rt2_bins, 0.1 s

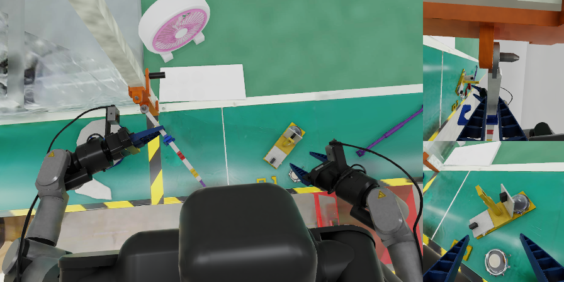R 230 -283 72, 53 51 -67, 39 -85 -35, 79. L 335 129 182, 34 -94 -1, 9 2 100, 14. Camera 129 3 1147, 17 -1 -99, -8 -100 0

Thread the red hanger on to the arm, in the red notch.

0 118 93 129 99 130 140 53 128 128 128 128 128 128 255
